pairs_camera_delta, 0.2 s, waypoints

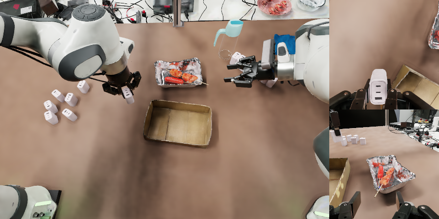R 257 -147 787, -83 -2 56, 32 -84 44, 64. L -141 -62 735, 7 43 90, 92 -37 10, 29. Camera 782, -5 -46 -89

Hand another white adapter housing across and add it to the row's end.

R: position x=-48 y=+56 z=-38 rotation rx=+0.3 ry=-3.0 rz=-6.0 grip=+1 | L: position x=+85 y=+13 z=-11 rotation rx=-1.2 ry=+5.0 rz=+11.6 grip=-29
